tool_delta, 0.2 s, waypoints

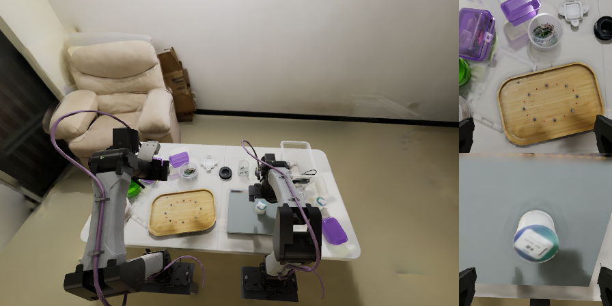R 154 750 355, -2 100 1, 100 2 -2, 90. L -268 556 373, 4 88 48, 100 -1 -6, 90. Camera 875, 0 77 64, 100 -1 0

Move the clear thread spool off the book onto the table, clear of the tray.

R501498516499498503500
